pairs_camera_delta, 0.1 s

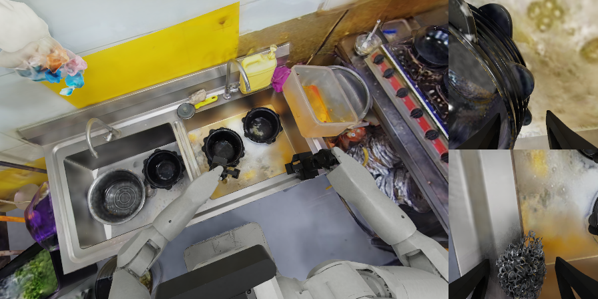R 309 85 1060, -31 28 91, -23 -95 22, 63. L -34 81 1219, -4 -4 100, -29 96 3, 44. Camera 1312, 0 -30 -95

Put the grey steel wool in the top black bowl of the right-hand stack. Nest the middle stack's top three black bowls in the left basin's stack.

R: position x=+0 y=+1 z=+5 rotation rx=+0.1 ry=+0.0 rz=-0.1 grip=-11 | L: position x=+3 y=-1 z=+5 rotation rx=-0.3 ry=+0.6 rz=+0.0 grip=-1
